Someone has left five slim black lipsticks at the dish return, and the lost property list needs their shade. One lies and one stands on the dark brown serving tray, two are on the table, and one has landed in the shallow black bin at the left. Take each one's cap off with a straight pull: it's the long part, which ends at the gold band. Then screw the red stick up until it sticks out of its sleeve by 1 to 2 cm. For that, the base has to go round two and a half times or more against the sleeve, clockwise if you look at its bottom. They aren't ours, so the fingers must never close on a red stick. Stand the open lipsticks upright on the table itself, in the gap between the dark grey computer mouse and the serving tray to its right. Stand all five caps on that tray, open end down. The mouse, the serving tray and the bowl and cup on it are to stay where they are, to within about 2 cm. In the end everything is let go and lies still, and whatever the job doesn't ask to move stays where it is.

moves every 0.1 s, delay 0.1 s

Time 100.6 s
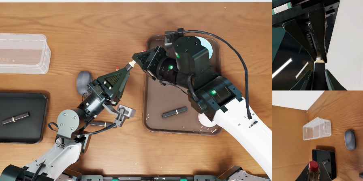C570 R497650327426543552547588493017 L492654321571474565522596515014

R501500499499500500513 L498500501459517462490
R500502499 L499500501449522453490
R499503499 L500501500444524449490
R499503500 L500501501442525447490
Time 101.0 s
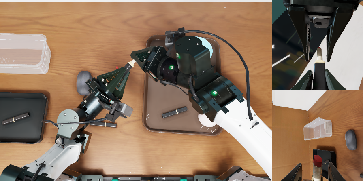C570 R497649327426542552546588494030 L492655322572473564555578471014

R500502500 L500501501441526446490
R500502500 L500501500440526445490
L500501500440527445490
L500501500440527445490
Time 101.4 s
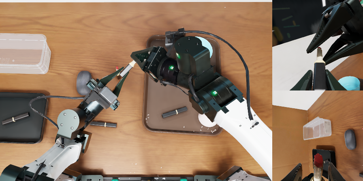C570 R497650327426543552547588493030 L493656321572471562568514428014

L500501500440527445490
L500501500440527445490
L500501500440527445490
L500501500440527445490
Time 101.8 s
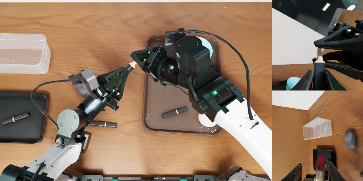C570 R497649327426543552546588493030 L494656320571468562536440428014

R500502501 L500501500440527445490
L500501500440527445490
R499502500500500500488 L500501500454520458490
R499502500500500500488 L500501500468514471490
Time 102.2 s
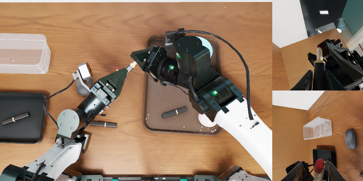C570 R497649327426543551546588493024 L494655319569466564481406471014

R500502501500500500482 L500501500498501499490
R500502501500500500488 L500502500522490522490
L501503500540482539490
L501503500550478548490
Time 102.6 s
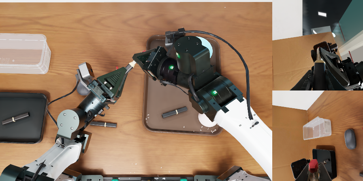C570 R497650327426543551547588493009 L494655319569466564488408463014

L502503499554476553490
L502504500556475555490
L502503500557474556490
L502503500558474557490
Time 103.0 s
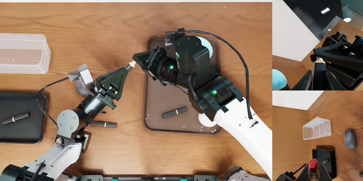C570 R497650327426544551547588493009 L494655320571467562540446426014

L501504500558473557490
L501504500558473557490
L501504501558473557490
L501504501558473557490
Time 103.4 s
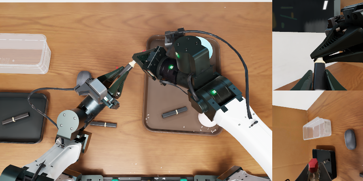C570 R497650327426543551546588493009 L493655321572470562568520430014

L500504501558473557490
L500504502558472556490
L500504502558472556490
L500504502558472556490
